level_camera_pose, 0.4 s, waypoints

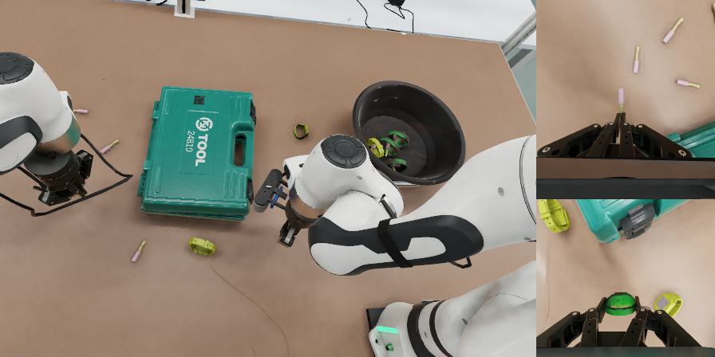R 206 787 253, 0 100 0, 44 0 90, 51. L -262 780 306, 7 100 1, 46 -4 89, 6. Camera 851, 18 89 43, 98 -20 0
R552697313500600500544500590051 L435695326507600501546496589006

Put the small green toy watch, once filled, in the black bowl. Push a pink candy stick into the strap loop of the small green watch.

R549683327500600499578500563011 L460681326539592501562473574000
